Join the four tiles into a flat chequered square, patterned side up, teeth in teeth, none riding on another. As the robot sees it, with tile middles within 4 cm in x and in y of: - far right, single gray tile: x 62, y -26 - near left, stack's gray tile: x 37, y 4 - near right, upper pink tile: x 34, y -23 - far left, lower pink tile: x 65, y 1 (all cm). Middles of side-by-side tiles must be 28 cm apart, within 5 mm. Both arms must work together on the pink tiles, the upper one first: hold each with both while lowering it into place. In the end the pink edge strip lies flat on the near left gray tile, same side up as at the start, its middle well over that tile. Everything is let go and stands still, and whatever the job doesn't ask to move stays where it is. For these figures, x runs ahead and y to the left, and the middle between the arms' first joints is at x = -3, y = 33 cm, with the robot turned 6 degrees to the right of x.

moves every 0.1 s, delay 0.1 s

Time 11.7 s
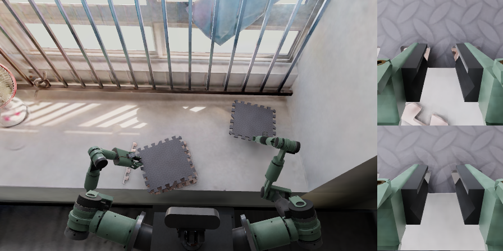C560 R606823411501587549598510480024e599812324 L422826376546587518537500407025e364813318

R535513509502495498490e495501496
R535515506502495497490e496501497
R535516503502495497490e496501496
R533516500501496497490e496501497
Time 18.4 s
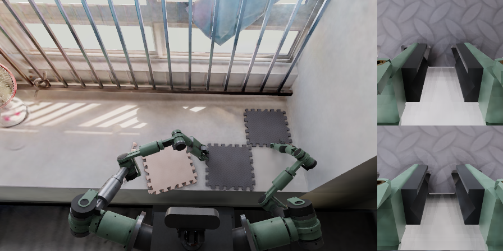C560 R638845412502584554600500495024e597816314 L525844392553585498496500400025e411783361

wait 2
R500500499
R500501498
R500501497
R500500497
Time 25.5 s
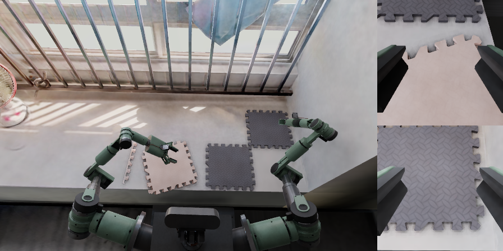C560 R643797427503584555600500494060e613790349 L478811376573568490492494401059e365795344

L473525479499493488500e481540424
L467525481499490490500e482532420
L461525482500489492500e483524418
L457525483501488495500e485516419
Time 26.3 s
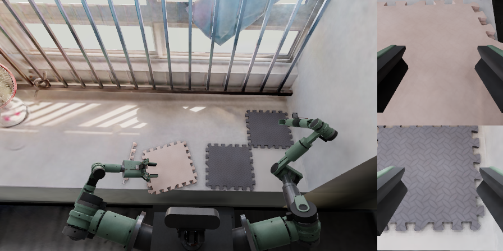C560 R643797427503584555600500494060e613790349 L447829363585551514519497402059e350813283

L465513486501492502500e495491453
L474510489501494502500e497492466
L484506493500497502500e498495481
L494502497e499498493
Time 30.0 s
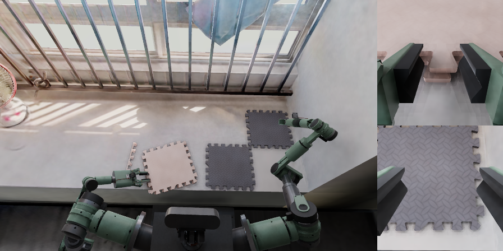C560 R643797427503584555600500494060e613790349 L433841358581554525529500404032e348810263

L501502499
L501502500
L500501500500500500468
L500500500500500500468
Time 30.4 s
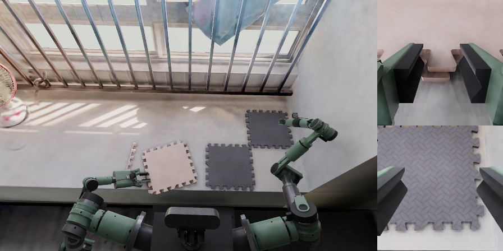C560 R643797427503584555600500494060e613790349 L433842357581554524529500404028e349810262

L500500500500500500477
L500500500500500500477
L500500500500500500477
L500495500
L500491500
L500486500
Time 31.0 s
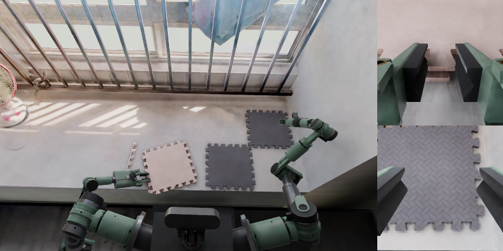C560 R643797427503584555600500494060e613790349 L433841357581554525529500404024e348810263

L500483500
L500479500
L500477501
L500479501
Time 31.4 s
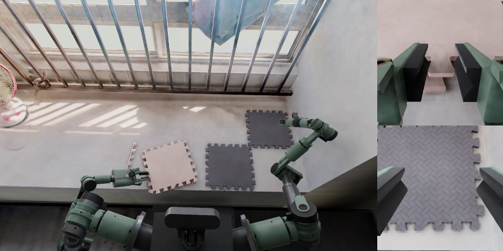C560 R643797427503584555600500494060e613790349 L433833357581554524529499404014e346809265

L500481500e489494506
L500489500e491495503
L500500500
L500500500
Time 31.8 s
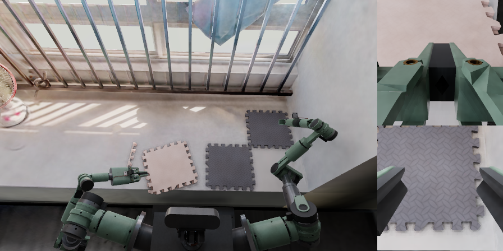C560 R643797427503584555600500494060e613790349 L433827357581554525529500404000e343808267

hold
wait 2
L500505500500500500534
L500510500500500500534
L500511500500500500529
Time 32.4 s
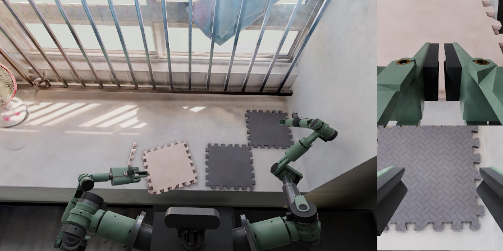C560 R643797427503584554600500494060e613790349 L433828358581554525529500404014e343808267

L500509499500500500510
L501508499
L501508500
L500507500
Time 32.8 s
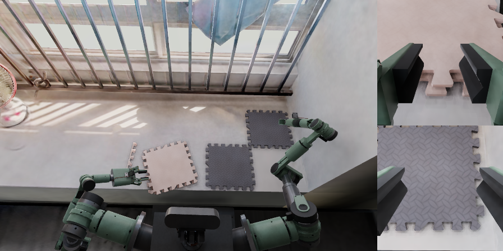C560 R643797427503584554600500494060e613790349 L433832357581554524529500404033e344808265

L500506500
L500506500
L500505500
L500504499
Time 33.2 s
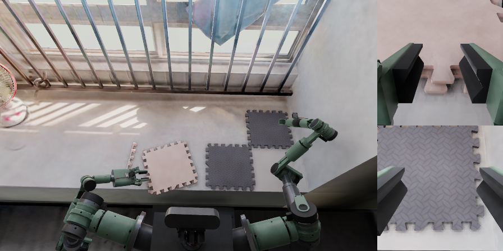C560 R643797427503584554600500494060e613790349 L433834357581554524529500404033e345809265

L500504499
L500504500
L500504500
L500503500e496497498
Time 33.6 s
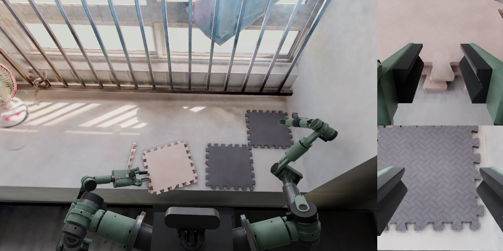C560 R643797427503584554600500494060e613790349 L433836357581554524529500404033e346809264

L500503500e496497498
L500503500
hold
L500501500
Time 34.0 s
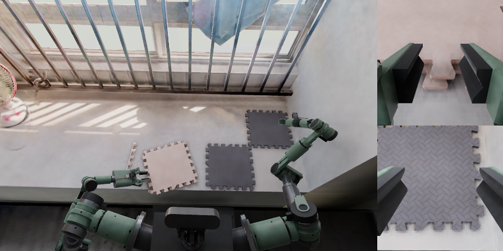C560 R643797427503584554600500494060e613790349 L433837357581554525529500404033e345808264

L500502500
L500503500
L500503500
L500502500
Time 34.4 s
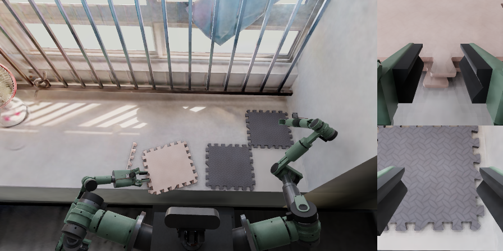C560 R643797427503584554600500494060e613790349 L433838357581554525529500404033e345808263

L500502500
L500503500
L500503500
hold
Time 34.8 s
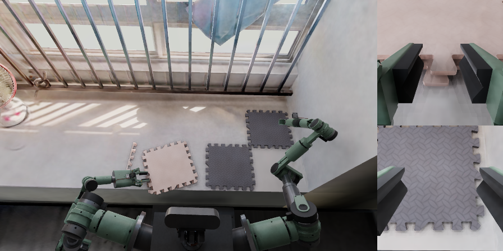C560 R643797427503584554600500494060e613790349 L433839357581554525529500404033e345809263

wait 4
L501500499
hold
hold
hold
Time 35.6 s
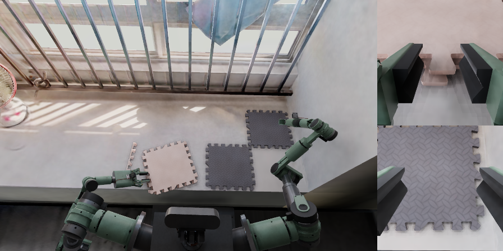C560 R643797427503584554600500494060e613790349 L433840357581554524529500404033e346809263

L501501500
L501502500
L500503500
L500503500
L500502499
hold
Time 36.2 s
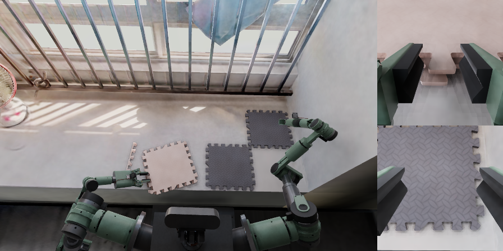C560 R643797427503584554600500494060e613790349 L433840357581554524529500404033e346809263

L500502500
L501503500
L501502500
hold
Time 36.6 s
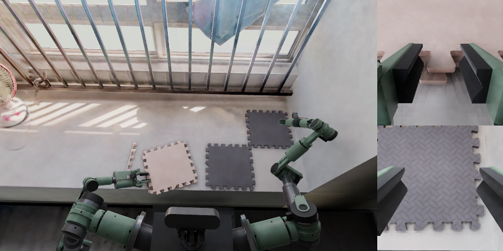C560 R643797427503584554600500494060e613790349 L433841357581554524529500404033e346809262

L500501500500499499500
hold
hold
hold
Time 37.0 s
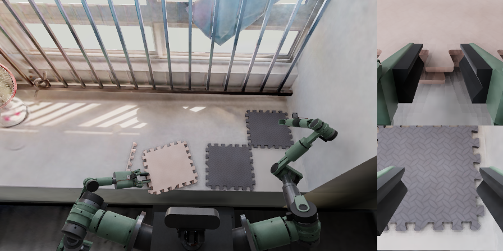C560 R643797427503584554600500494060e613790349 L434842357581553525529500404033e347809262

hold
L500501500500500500467
L500500500500500500467
L500500500500500500477
L500500500500500500477
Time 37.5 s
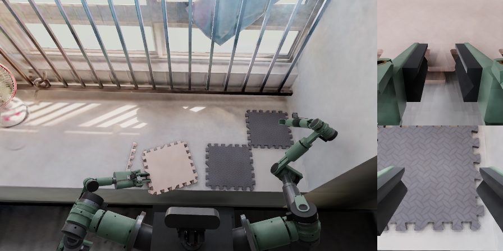C560 R643797427503584554600500494060e613790349 L434842357581553525529500404024e347809262

L500500500500500500477
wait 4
L500499500
L500497500
L500494500
L500492500
L500490500
L500489500
L500488500
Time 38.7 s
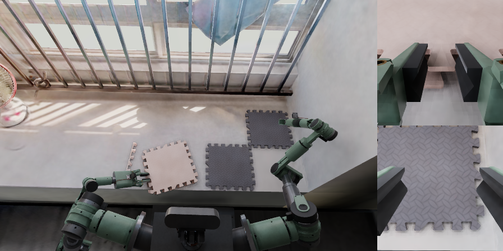C560 R643797427503584554600500494060e613790349 L434838356581553525530499404024e346809262

L500488500
L500493501
hold
hold
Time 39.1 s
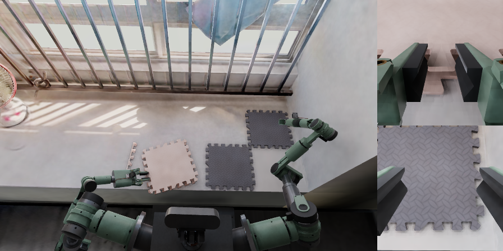C560 R643797427503584554600500494060e613790349 L434835357581553525530499404024e345808264

hold
L503499502e500501504
L515495508500501499490e501504515
L530489515500503497490e502507531
L544482521501504496490e503508546
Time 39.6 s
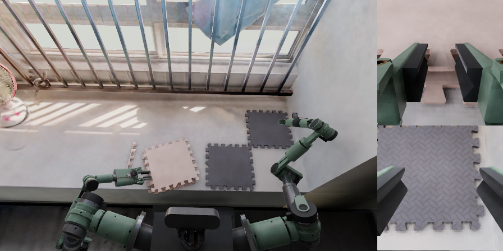C560 R643797427503584554600500494060e613790349 L438833359582552524529499404024e345809269

L555477525501505496490e505507559
L562473526501507496490e507504570
L567470524502508497490e510499578
L568468521503507499490e513491582
